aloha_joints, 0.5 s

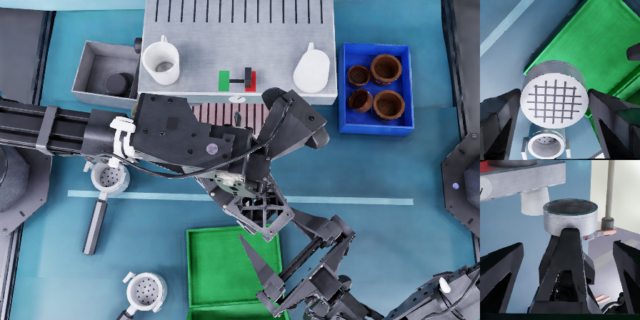R joints 39 18 21 -86 80 -51, -99 -27 201, 71 70 -14, -70 71 1, 60. L joints -8 20 -21 0 91 -54, -60 11 206, 0 0 -100, -70 -72 1, 44. Camera -173 -2 801, 27 1 -96, 2 -100 -1
[-0.136, 0.354, -0.371, 0.001, 1.584, -0.938, 0.66, 0.689, 0.316, 0.370, -1.496, 1.397, -0.895, 0.89]

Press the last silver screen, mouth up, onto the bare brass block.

[-0.136, 0.354, -0.371, 0.001, 1.585, -0.938, 0.00, 0.563, 0.352, 0.328, -1.577, 1.299, -0.901, 0.89]
